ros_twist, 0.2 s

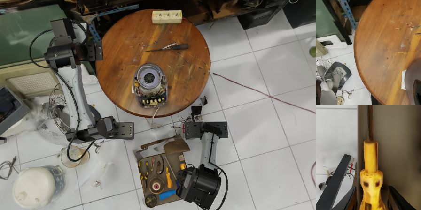R -226 -145 -195, 1 -1 -100, -30 95 -1, 33. L 284 272 306, 48 0 -88, 0 -100 0, 98. Camera -89 2 1104, 19 0 -98, -1 -100 0

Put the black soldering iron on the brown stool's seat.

right_twist: {linear: {x: -0.009, y: 0.010, z: 0.108}, angular: {x: 0.03, y: 0.07, z: 0.01}}
right_gripper: {position: 0.032}
left_twist: {linear: {x: 0.000, y: 0.000, z: 0.000}, angular: {x: 0.00, y: 0.00, z: 0.00}}
left_gripper: {position: 0.098}
